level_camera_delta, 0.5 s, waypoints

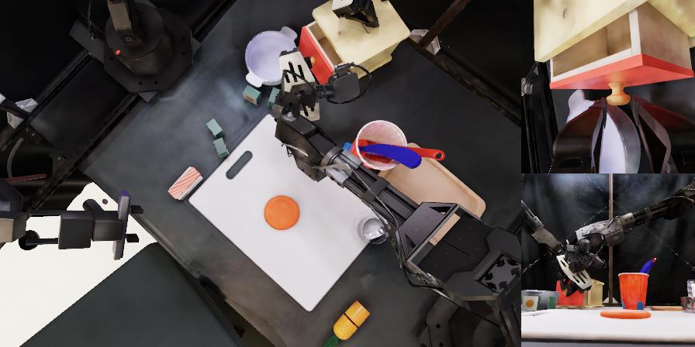R 86 647 320, 25 57 78, 34 71 -62, 23. L 227 585 406, 72 63 -28, 35 1 94, 53. Camera 705, -2 99 13, 100 2 0

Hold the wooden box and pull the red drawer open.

R477500490501496501477 L496513501501500503500
